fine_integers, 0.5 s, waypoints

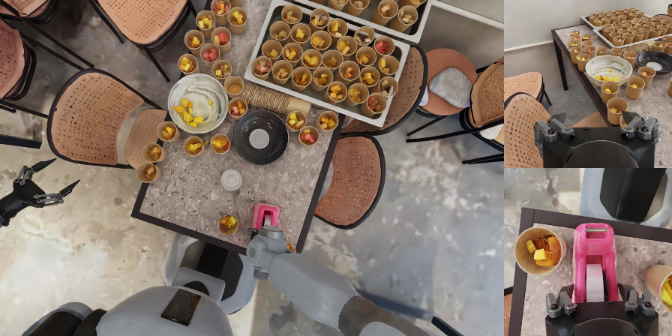R 271 -159 60, -1 0 -100, -17 99 0, 71. L 292 443 263, 74 -31 -59, -39 -92 -1, 90. Camera 424 -63 1053, 5 1 -100, 31 -95 0
27140,-15902,6043,2595,-31236,21,7131,29179,44326,26275,26042,-5391,13207,8980

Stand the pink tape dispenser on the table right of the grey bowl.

28339,-15418,7624,2598,-31244,16,5196,29179,44326,26275,26042,-5391,13207,8980
